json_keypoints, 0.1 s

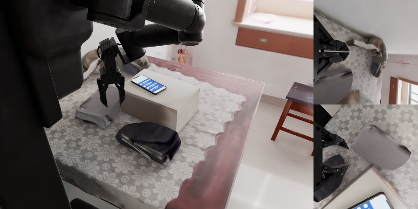R 220 -12 126, 0 0 -100, 69 -72 0, 52. L 292 286 155, 78 11 -62, 14 -99 0, 3. Camera -463 -568 749, 72 37 -59, 46 -89 1
{"right": {"points": [220.0, -11.9, 246.0, 195.2, 14.1, 126.0, 244.6, -37.9, 126.0]}, "left": {"points": [198.8, 272.9, 229.4, 293.5, 274.8, 154.8, 290.3, 297.4, 154.9]}}

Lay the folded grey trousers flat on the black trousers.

{"right": {"points": [228.1, 20.1, 247.7, 206.5, 48.9, 127.7, 249.6, -8.8, 127.7]}, "left": {"points": [198.5, 272.7, 229.1, 293.3, 274.2, 154.7, 290.0, 297.8, 154.7]}}
